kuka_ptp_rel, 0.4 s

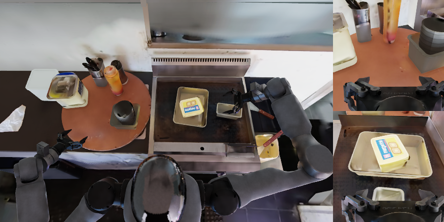R joints -123 -22 79 80 55 -1 -76, 481 -318 204, 10 66 -74, 99 -9 5, 102. L joints 142 -52 -113 -121 -52 34 51, 303 469 192, 76 -29 -58, -37 -93 -1, 102. Camera -24 -28 1182, 43 3 -90, 2 -100 -2

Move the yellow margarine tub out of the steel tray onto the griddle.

R: PTP_REL {A1 2.92, A2 -18.28, A3 -9.62, A4 -3.69, A5 4.86, A6 6.52, A7 0.26}
